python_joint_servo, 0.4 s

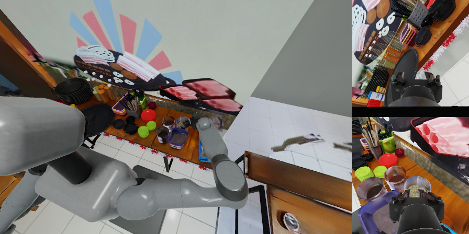R joints 72 26 -121 95 83 -19 -28, 578 -255 218, 45 51 -73, 77 -64 3, 29. L joints 127 -74 -61 -118 24 -5 -7, 236 496 63, 90 27 -34, -13 -57 -81, 72. Camera 12 -367 1018, 58 20 -79, 33 -95 0
right.servo_j([1.249, 0.449, -2.114, 1.665, 1.443, -0.336, -0.496])
right.gripper.move(0.029)
left.servo_j([2.213, -1.294, -1.067, -2.053, 0.422, -0.095, -0.125])
left.gripper.move(0.072)

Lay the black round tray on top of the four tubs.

right.servo_j([1.282, 0.306, -2.198, 1.367, 1.271, -0.119, -0.892])
right.gripper.move(0.030)
left.servo_j([2.095, -1.250, -0.987, -1.688, 0.769, -0.158, -0.571])
left.gripper.move(0.064)
